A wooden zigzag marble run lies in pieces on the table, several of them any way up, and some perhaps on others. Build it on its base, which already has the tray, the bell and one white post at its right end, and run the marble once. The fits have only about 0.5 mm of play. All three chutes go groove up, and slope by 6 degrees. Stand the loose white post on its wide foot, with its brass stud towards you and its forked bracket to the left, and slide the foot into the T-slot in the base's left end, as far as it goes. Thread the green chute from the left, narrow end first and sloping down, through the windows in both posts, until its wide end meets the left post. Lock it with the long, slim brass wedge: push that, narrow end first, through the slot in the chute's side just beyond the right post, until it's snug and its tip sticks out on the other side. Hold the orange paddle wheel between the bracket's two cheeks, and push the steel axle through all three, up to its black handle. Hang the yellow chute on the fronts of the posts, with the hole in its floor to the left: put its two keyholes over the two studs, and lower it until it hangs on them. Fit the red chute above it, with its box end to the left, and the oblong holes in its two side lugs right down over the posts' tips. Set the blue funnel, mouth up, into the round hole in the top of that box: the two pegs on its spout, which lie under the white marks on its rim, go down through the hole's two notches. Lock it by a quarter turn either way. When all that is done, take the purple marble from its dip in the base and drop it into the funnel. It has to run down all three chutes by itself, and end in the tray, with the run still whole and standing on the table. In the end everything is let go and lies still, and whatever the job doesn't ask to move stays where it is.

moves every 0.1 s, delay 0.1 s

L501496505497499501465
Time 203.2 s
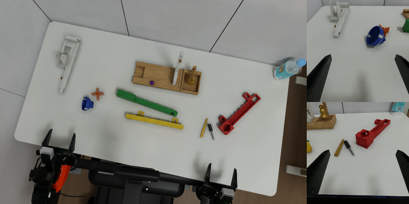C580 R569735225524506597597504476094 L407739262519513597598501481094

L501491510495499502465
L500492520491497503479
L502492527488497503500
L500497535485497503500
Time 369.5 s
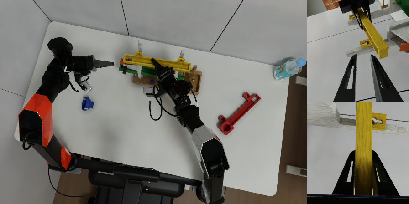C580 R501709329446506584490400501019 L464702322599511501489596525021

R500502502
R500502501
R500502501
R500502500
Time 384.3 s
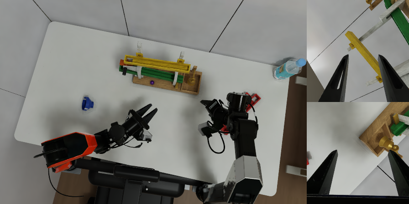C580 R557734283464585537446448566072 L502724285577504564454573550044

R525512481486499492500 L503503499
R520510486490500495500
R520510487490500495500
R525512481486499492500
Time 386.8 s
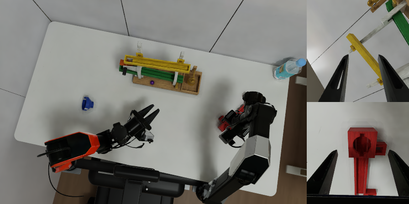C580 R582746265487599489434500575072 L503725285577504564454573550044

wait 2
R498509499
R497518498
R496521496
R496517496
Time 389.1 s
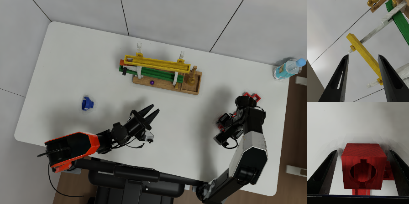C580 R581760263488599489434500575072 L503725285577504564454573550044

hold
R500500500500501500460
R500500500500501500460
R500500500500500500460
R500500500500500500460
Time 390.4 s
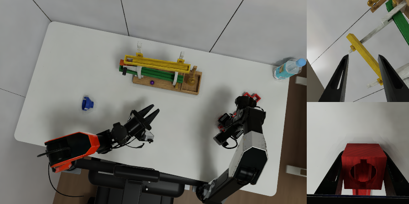C580 R580759263487598488435501576046 L504724285577503564455573551044

R495466505502504502490 L509502509
R488464508504507504490 L508505509
R489474507503506503490 L505504507
R482481511503509505490 L502503504
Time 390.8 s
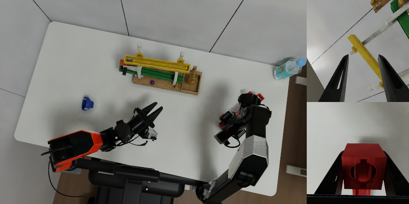C580 R578748264483598490439498579046 L507724287577503564455574551044

R474484515502513508490 L500502502
R481490511502508505490 L500502501
R480491511502507505490 L500502501
R473489514501511507490 L500502501
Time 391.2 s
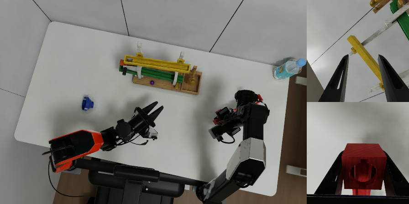C580 R569742268474597496453491588046 L507724287577503564455574551044

R476489514502509506490
R476489513502508506490
R472488515502511507490
R474489514503509506490
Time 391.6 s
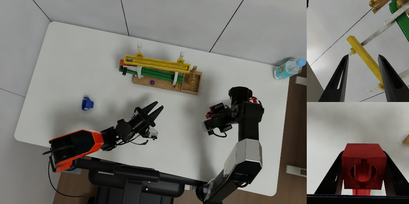C580 R558737274464593504471485595046 L507724288577503564455573551044

R474488515503509507490
R471486515503512508490
R476488513503508506490
R475487512503508506490
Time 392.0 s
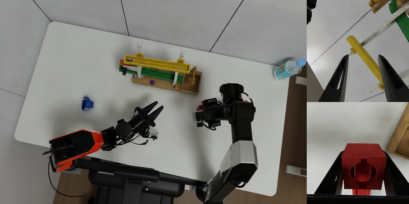C580 R547733279457589512487481597046 L507724288577503564455573551044

R472485516503511508490
R475486513504508507490
R475486513503508507490
R472484515502511508490
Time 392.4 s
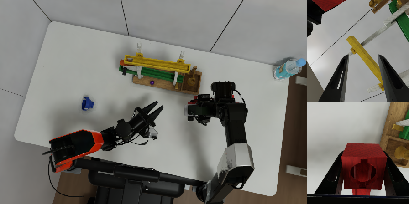C580 R538728285451585521505479598046 L507724288577503564455573551044

R474486513503508506490
R474486513503508506490
R472484515502511508490
R475485514503509507490
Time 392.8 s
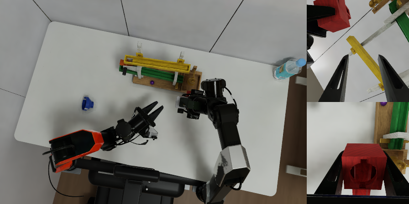C580 R529724290447580528521480596046 L507724288577503564455573551044

R474486513503509506490
R471485515502511507490
R473485513503508507490
R472487512503509507490
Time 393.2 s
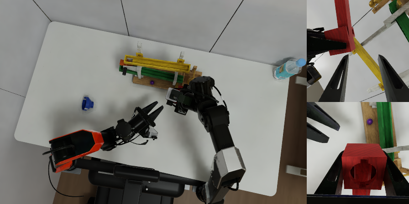C580 R518718295444574539537480591046 L507724288577503564455573551044

R471490512501511506490
R471491510502508506490
R476493509502506505490
R481494507501506504490
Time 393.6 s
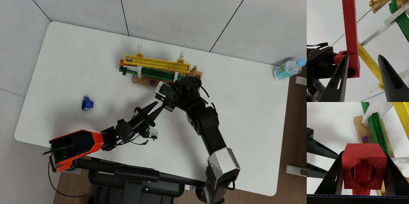C580 R508714299445568548552482584046 L507724288577503564455573551044

R484494505501505504490
R486495505501504503490
R490497504501503502490
R492497503501502502490
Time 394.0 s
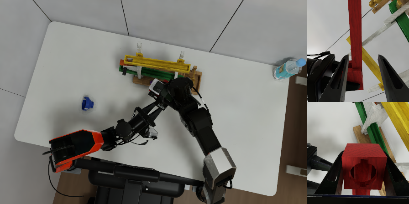C580 R502712301445565553558485580046 L507724288577503564455573551044

R493498503501502502490
R492498503501502502490
R492498503500502502490
R492499503500503502490
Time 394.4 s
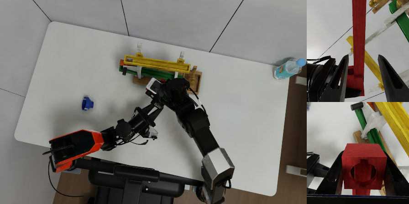C580 R500710301445563555561486578046 L507724288577503564455573551044

R495499502
R497499501
hold
hold
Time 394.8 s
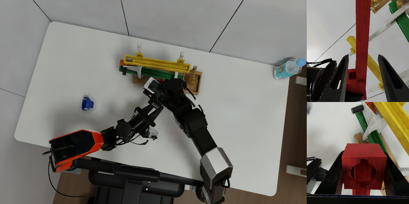C580 R498710302445562556563486577046 L507724288577503564455573551044

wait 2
L508500506
L515500511
L511502510
L510504509
L511503509
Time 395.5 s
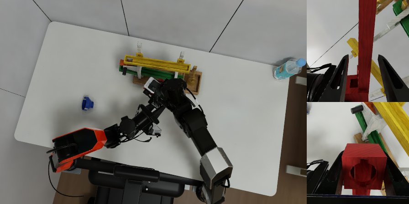C580 R498710302445562556563486576046 L512724291577503564455573551044

L511502509
L509503508
L505503505
L505503505
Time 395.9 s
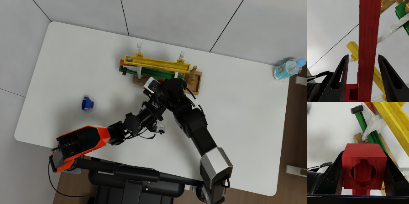C580 R498710302445562556563486576046 L515724294577503564455573551044

L505502505
L506501505
L506502505
L505502504
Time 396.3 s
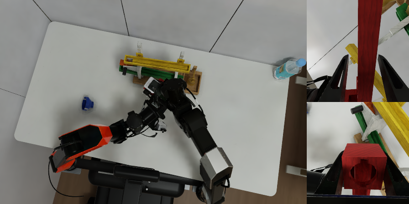C580 R498710302445562556563486576046 L517724295577503564455573551044

L502502503
hold
hold
hold
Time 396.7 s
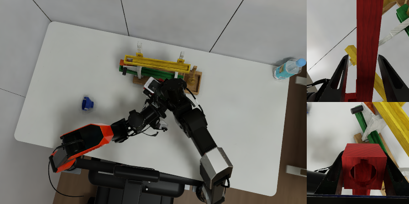C580 R498710302445562556563486576046 L518725296577503564455573551044

hold
L500500500500500501460
L500500500500500501460
L500499500500500500471
L500498500500500500482
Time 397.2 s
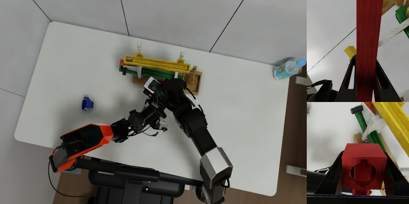C580 R498710302445562556563486576046 L518725296577504564454573551019

L500499500500500500482
L500499500500500500482
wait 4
R500500500500499500527
R500500500500499500527
R500501500500500500522
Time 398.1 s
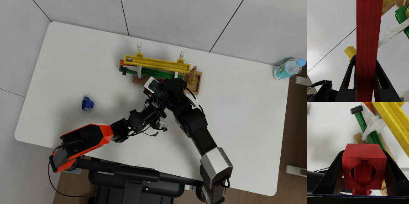C580 R498709302445562557563486576068 L518726296577506564453573550019

R500502500 L499498500
L499498500
hold
hold
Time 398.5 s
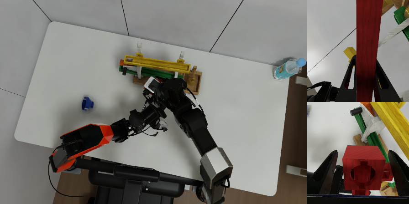C580 R498709302445561557563486576071 L518726296577505564454573550019

R507494493
R514487487
R519479482
R521474481
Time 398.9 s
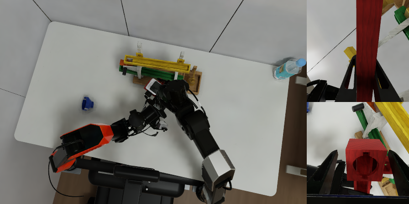C580 R501706298445562556563487577071 L518726296577505564454573550019

R514483488
R506492496
hold
hold
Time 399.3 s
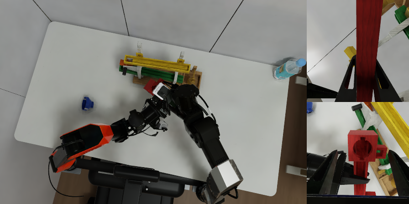C580 R505702295445561557563486576071 L518725296577505564454573550019

hold
L489495503498498497490
L477490507497495494490
L468483509496493492490
L465479510496493491490
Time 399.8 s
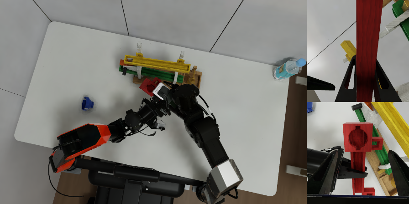C580 R505702295445561557563486576071 L511724298574503567456578545019

L468478509497493492490
R506501501498500502500 L470474511498493493490
R513501503497501504500 L472471511498493493490
R518501506498502505500 L471469513497492492490
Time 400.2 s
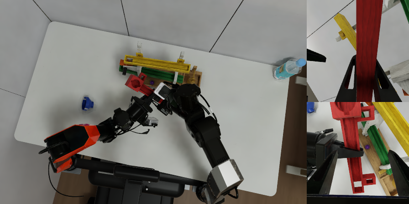C580 R507702296443561555563490577071 L500716302567500574459584537019

R512500504499501503500 L481477508499495494490
R517497503499501505500 L482477510499495495490
R523496503498501509500 L479476514498494496490
R531497506497503510500 L475470517499493494490
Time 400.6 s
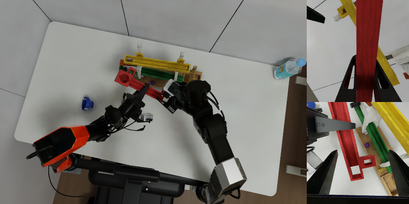C580 R513703297438558553563498577071 L493710307562500579461587530019

R521497504498503506500 L482474511500495494490
R521497507499503507500 L485477515499496496490
R523496508499501510500 L485477520498496497490
R533498512499503511500 L481472525498494496490
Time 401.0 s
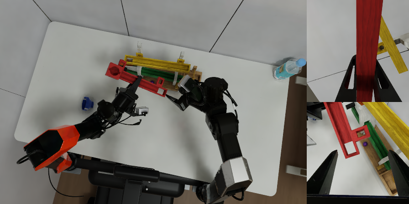C580 R522702299432552552564508576071 L487701313557499582464590526019

R522499508499503507500 L486478516499496496490
R516497510499503507500 L496480519499497496490
R513491512499502511500 L505481525496497496490
R517492516499503511500 L507480529496496496490
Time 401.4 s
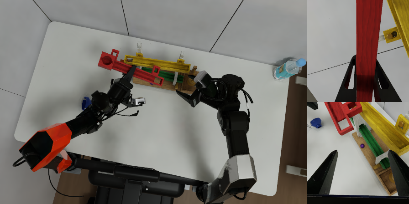C580 R529700303427543553564519574071 L484692321552498585469593521019

R514490518500504511500 L518486525495497496490
R510487519500504512500 L528491521494498495490
R508488516500503511500 L531496517495499495490
R508489517499504512500 L536498512494499494490
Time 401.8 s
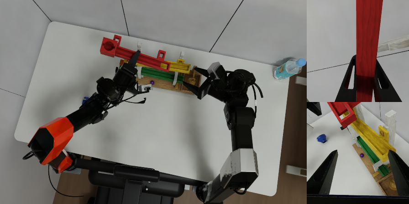C580 R533695309423531556564531571071 L490684329548499588476596515019

R507487518499505513500 L538498509492498493490
R505491514500503510500 L533499505494500495490
R505492515499503511500 L531506502495500495490
R505491518497504513500 L528511501494498494490
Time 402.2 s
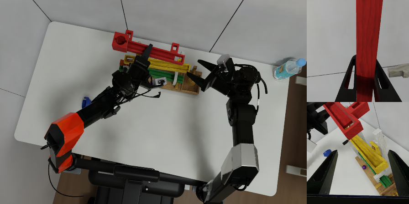C580 R535690315422518560561544566071 L500680331545501589486599506019

R504494515499503509500 L524511499496499496490
R502499513500502506500 L516517499
R501499512499501506500 L509520500
R502500511499501506500 L504516500
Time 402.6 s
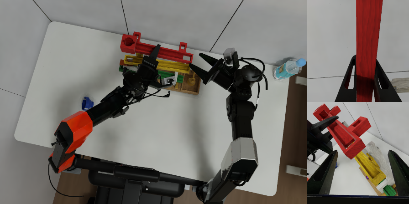C580 R537688321422510562557552563071 L505684331544501590490599503019

R502501510500501505500 L503514500
R501499506501501503500 L502511500
R501500506500501503500 L502507500
R501500507499501504500 L502504500
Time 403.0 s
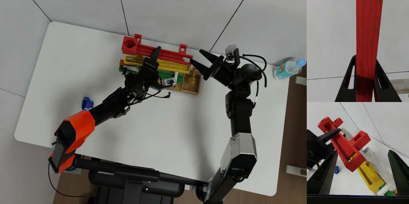C580 R537687323422506563555555563071 L506687331544502590490599503019

R501501509499501504500 L502502500
R501502508500501503500 L502503499
R501502505 L502504499
L502503500
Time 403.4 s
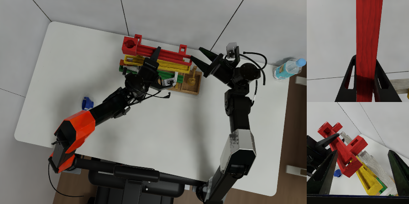C580 R537688326423503563553558562071 L506687331544502590490599503019

hold
hold
hold
hold
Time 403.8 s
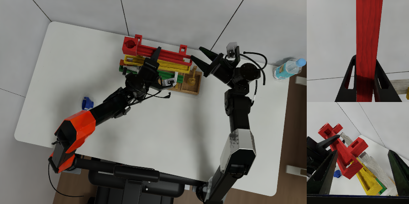C580 R537687326423502564553558562071 L506688331545502590489599503019

hold
hold
L500502499
L501505498
L501505498
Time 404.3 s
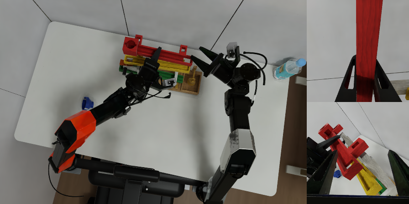C580 R537687326423502564553558562071 L506689331545502589489599503019

L500504499
L499503502
L499504504
L501504504500501500490
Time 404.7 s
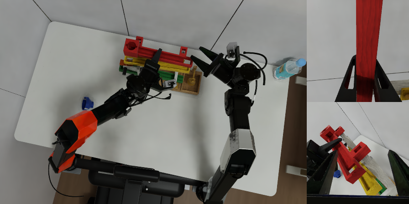C580 R537687326423502564553558562071 L507690331545502589490599503019

L503504503
L501503500500501501490
L500504498
L497503498
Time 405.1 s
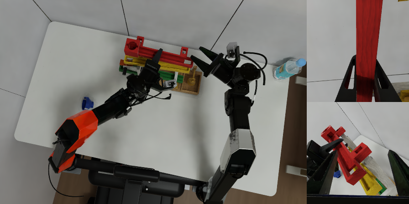C580 R537687326423502564553558562071 L507690331546501589491599503019

L494503500
L495503503500499502490
L496502505500498502490
L499503506500498502490
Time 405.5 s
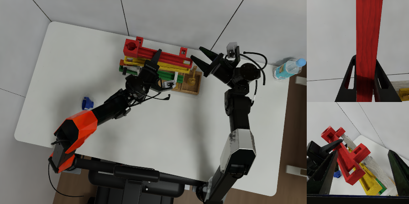C580 R537687326423502564553558562071 L507691330546501589490599503019

L501505507500497502490
L503504505500497501490
L505506502
L504507498
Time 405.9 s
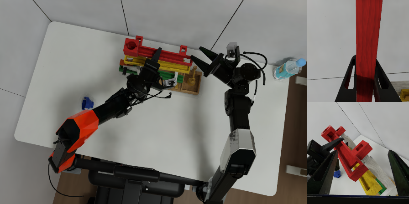C580 R537687326423502564553558562071 L507690332543501590490599504019

L502507496
L499505496500502502490
L497505497500502502490
L496505501499502502490
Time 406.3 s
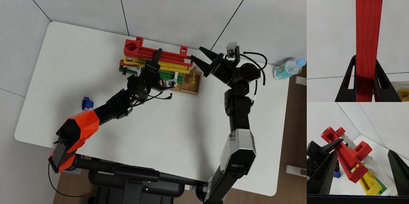C580 R537687326423502564553558562071 L507691331544500590491599504019

L496504504
L498504505
L499504506500501501490
L501503505
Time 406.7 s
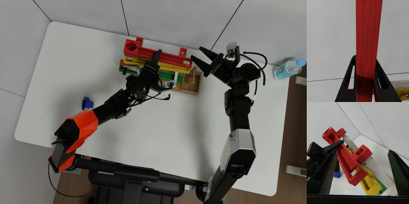C580 R537687326423502564553558562071 L507692331546502589489599504019

L502505503500499501490
L502506501
L502506499
L501507498499499501490
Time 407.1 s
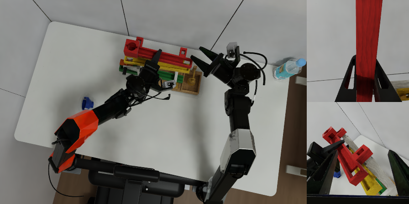C580 R537687326423502564553558562071 L507692331546502589489599504019

L499506499
L499504500
L499500500500500499490
hold
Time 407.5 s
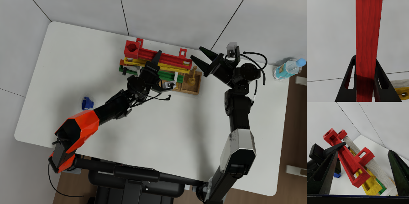C580 R537687326423502564553558562071 L507694331545503589488599503019

L499498500
L499498500
L499498500
L499498500
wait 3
L499499500
L500499501
L499501501499500500490
L498503501498500501490
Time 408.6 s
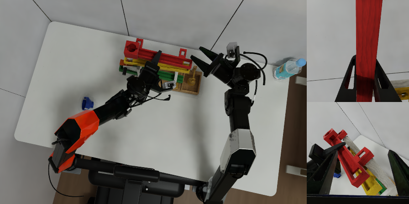C580 R537687326423502564553558562071 L507694330545503589489599503019

L499504500
L500504500498499501490
L502504499497499501490
L503505498497500502490
